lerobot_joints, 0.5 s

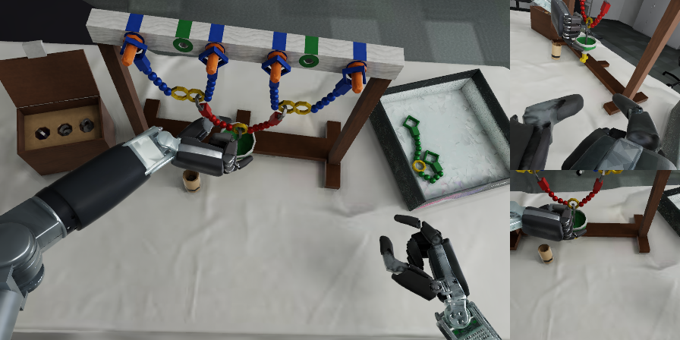R joints 8 -57 9 -118 -24 1 -15, 323 -263 147, 66 72 -21, 75 -61 25, 33, tips 9 15 127, 9 77 144, -2 35 87, -18 32 83, -36 29 82. L joints -83 23 -75 -42 -121 13 48, 507 -16 98, 56 -74 -37, -82 -52 -22, 68, tips -7 -6 124, -8 87 144, 4 33 85, 21 31 80, 37 31 78. Camera 154 1 757, 40 -7 -91, -1 -100 7
{"right_j1.pos": 7.8, "right_j2.pos": -57.4, "right_j3.pos": 8.6, "right_j4.pos": -118.4, "right_j5.pos": -24.0, "right_j6.pos": 1.1, "right_j7.pos": -14.8, "right_grip.pos": 34, "right_thumb_x.pos": 9.3, "right_thumb_y.pos": 14.8, "right_thumb_z.pos": 126.8, "right_index_x.pos": 8.8, "right_index_y.pos": 76.9, "right_index_z.pos": 143.6, "right_middle_x.pos": -1.9, "right_middle_y.pos": 35.5, "right_middle_z.pos": 86.5, "right_ring_x.pos": -18.4, "right_ring_y.pos": 31.8, "right_ring_z.pos": 83.3, "right_little_x.pos": -35.8, "right_little_y.pos": 29.4, "right_little_z.pos": 82.0, "left_j1.pos": -83.2, "left_j2.pos": 23.0, "left_j3.pos": -75.4, "left_j4.pos": -42.2, "left_j5.pos": -121.2, "left_j6.pos": 12.8, "left_j7.pos": 47.7, "left_grip.pos": 72, "left_thumb_x.pos": -7.1, "left_thumb_y.pos": -6.5, "left_thumb_z.pos": 124.4, "left_index_x.pos": -7.8, "left_index_y.pos": 86.6, "left_index_z.pos": 143.7, "left_middle_x.pos": 4.4, "left_middle_y.pos": 33.5, "left_middle_z.pos": 84.7, "left_ring_x.pos": 20.6, "left_ring_y.pos": 31.1, "left_ring_z.pos": 80.5, "left_little_x.pos": 37.1, "left_little_y.pos": 31.1, "left_little_z.pos": 77.8}

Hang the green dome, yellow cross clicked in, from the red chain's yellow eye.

{"right_j1.pos": 7.8, "right_j2.pos": -57.4, "right_j3.pos": 8.6, "right_j4.pos": -118.4, "right_j5.pos": -24.0, "right_j6.pos": 1.1, "right_j7.pos": -14.8, "right_grip.pos": 41, "right_thumb_x.pos": 9.3, "right_thumb_y.pos": 15.2, "right_thumb_z.pos": 126.7, "right_index_x.pos": 8.8, "right_index_y.pos": 76.4, "right_index_z.pos": 143.6, "right_middle_x.pos": -1.9, "right_middle_y.pos": 35.5, "right_middle_z.pos": 86.5, "right_ring_x.pos": -18.4, "right_ring_y.pos": 31.8, "right_ring_z.pos": 83.3, "right_little_x.pos": -35.8, "right_little_y.pos": 29.5, "right_little_z.pos": 81.9, "left_j1.pos": -83.4, "left_j2.pos": 21.5, "left_j3.pos": -77.9, "left_j4.pos": -39.1, "left_j5.pos": -111.5, "left_j6.pos": 11.1, "left_j7.pos": 52.6, "left_grip.pos": 47, "left_thumb_x.pos": -7.1, "left_thumb_y.pos": -6.5, "left_thumb_z.pos": 124.4, "left_index_x.pos": -7.7, "left_index_y.pos": 86.1, "left_index_z.pos": 143.8, "left_middle_x.pos": 4.4, "left_middle_y.pos": 33.5, "left_middle_z.pos": 84.6, "left_ring_x.pos": 20.6, "left_ring_y.pos": 31.1, "left_ring_z.pos": 80.5, "left_little_x.pos": 37.1, "left_little_y.pos": 31.2, "left_little_z.pos": 77.7}
